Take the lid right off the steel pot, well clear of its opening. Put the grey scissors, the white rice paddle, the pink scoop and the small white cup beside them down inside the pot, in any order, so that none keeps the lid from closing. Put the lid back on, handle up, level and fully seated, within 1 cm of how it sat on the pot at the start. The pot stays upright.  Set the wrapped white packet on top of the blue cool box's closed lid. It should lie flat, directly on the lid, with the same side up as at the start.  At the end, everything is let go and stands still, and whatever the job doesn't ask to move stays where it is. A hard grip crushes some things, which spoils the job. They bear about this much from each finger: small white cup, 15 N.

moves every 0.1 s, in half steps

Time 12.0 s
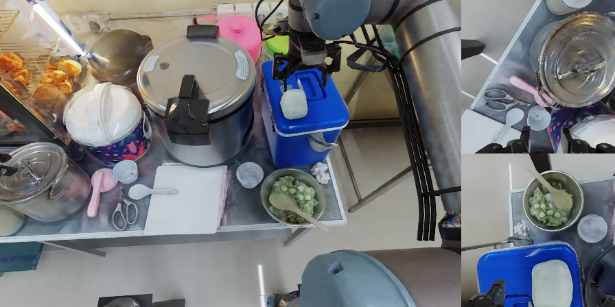C561 R548619359519598497402519503087 L366634313516596523447489584036

R503492497 L355580566474664528500
R501496499 L359580582474666528500
L367580594474666528500
L382572595475652526500
L401562590478634523500
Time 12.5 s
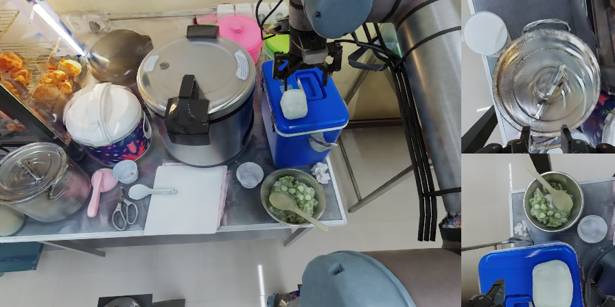C561 R548619359519598497402519503087 L347644324510600499525498597036

L426548573484604517500
L445536558488578513500
L464522538492550509500
L479514522495530506500
L489508512497516503500
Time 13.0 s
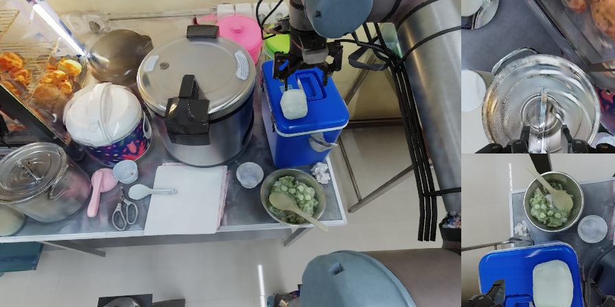C561 R548619359519598497402519503087 L339649332501600491560507580036

L495504506499508501500
L497502503
hold
hold
hold
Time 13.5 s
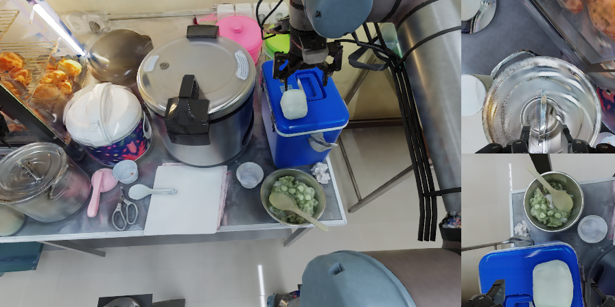C561 R548619359519598497402519503087 L338650333500600490562507578036

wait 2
L501512499
L504524496499502499500
L507552490499506499500
L509576484499510499500
L508590483499510499500
L508594483499506499500
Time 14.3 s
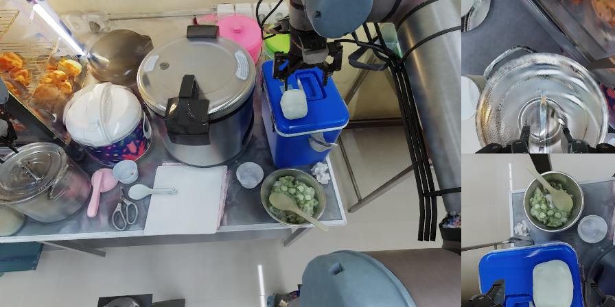C561 R548619359519598497402519503087 L339658332500599490564508576036

L505580486
L505566489
L503548491
L503536494
L501522496500500500464
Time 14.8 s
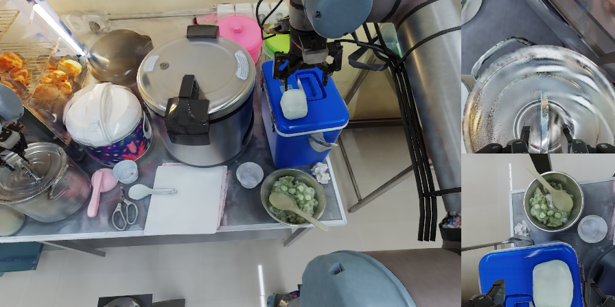C561 R548619359519598497402519503087 L339667331500599490565508576036

L501512496500500500464
L501506496500500500464
L500504497
L500502497500500500475
L501500499500500500489
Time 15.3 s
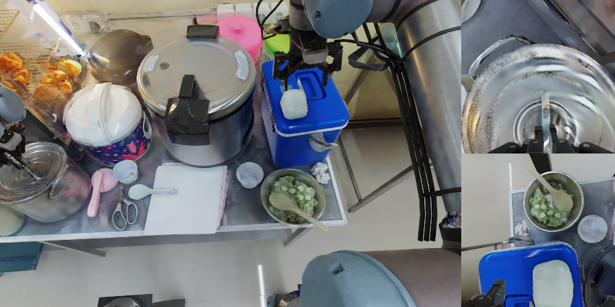C561 R548619359519598497402519503087 L339668330500599490565508576009

L501500499500500500491
L501500499500500500491
L501500499500500500491
L501484499
L503466497
L525434488
L548402485
L596398475
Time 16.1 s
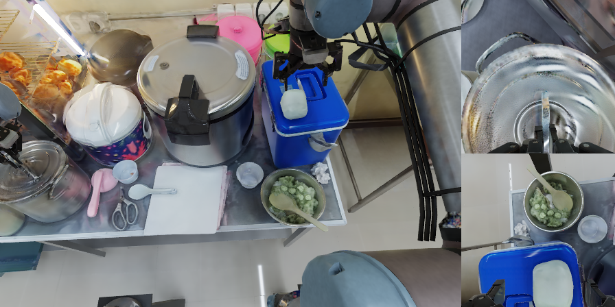C561 R548619359519598497402519503087 L342662329500599490565508575009

L636402467
L673428460
L697454455499500499491
L710482453
L717500454
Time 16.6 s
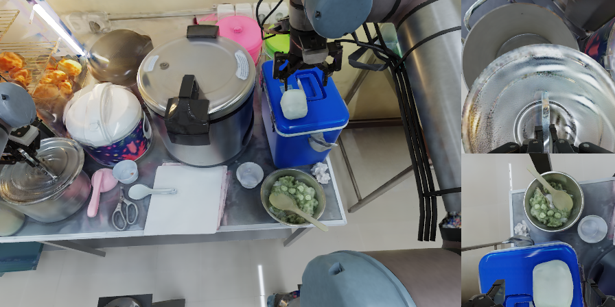C561 R548619359519598497402519503087 L367652324500599490565508575009

L718520456
L718532459
L717548463497500500491
L716558467
L714570471
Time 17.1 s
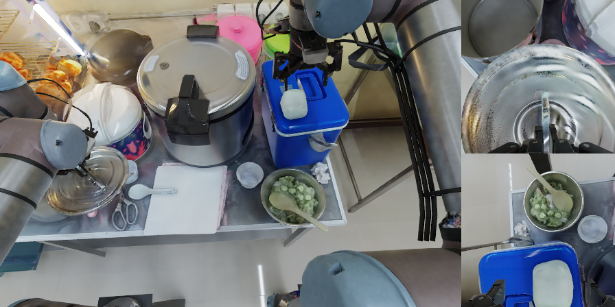C561 R548619359519598497402519503087 L400657318500599489565508575009

L713576473
L710586476
L707590479
L705598482499498499491
L702602485
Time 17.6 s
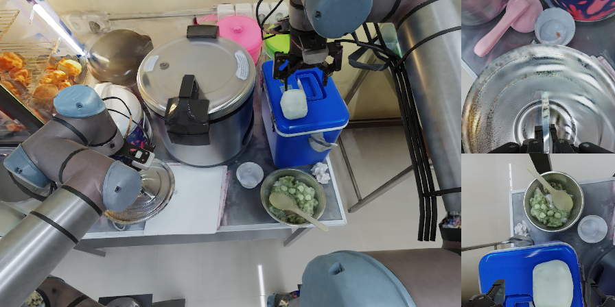C561 R548619359519598497402519503087 L431670315500599488565509575009

L701608486
L698612486
L692612489497500500491
L686612489
L667600490
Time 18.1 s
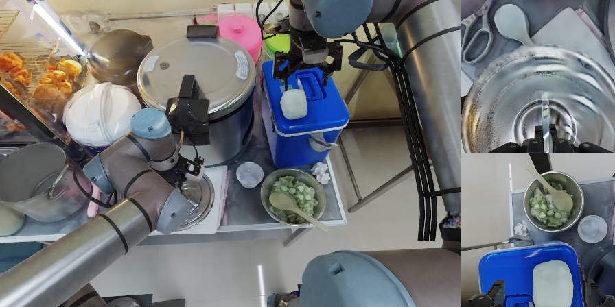C561 R548619359519598497402519503087 L460686314501599487565509575009

L647588490
L614570493
L589554493
L558536497
L535520498
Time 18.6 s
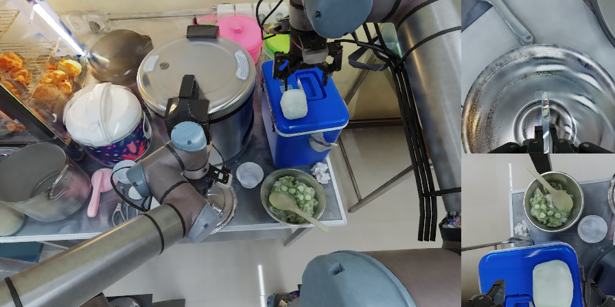C561 R548619359519598497402519503087 L477697313500599487565510575009

L520510499
L513504501
L507500501
L506500503
L504498501
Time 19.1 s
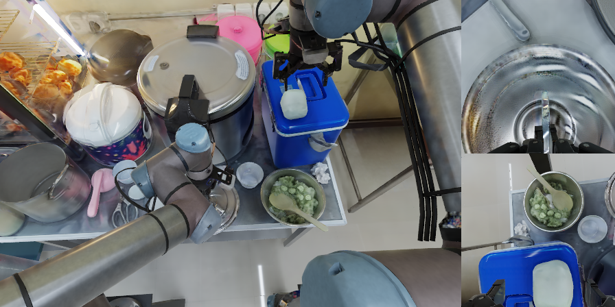C561 R548619359519598497402519503087 L478698313501599487565510575009

hold
hold
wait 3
L497518497497500500491
L497536494
L497548492
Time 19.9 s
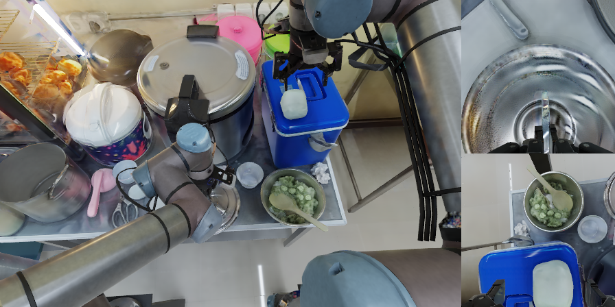C561 R548619359519598497402519503087 L479699312501599486565510575009

L497554492
L497544492497500500527
L497532494499500499527
L498520496500500500527
L499510499500500500527
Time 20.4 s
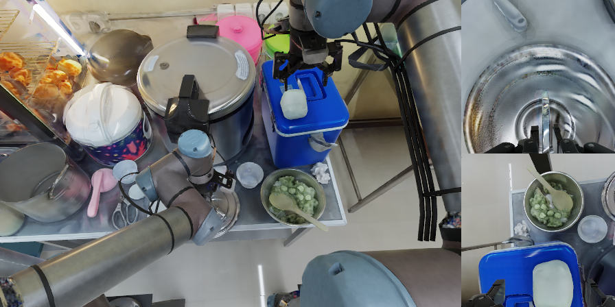C561 R548619359519598497402519503087 L479705312501599485565510575024

L499506499500500500519
L499504499500500500505
hold
hold
hold
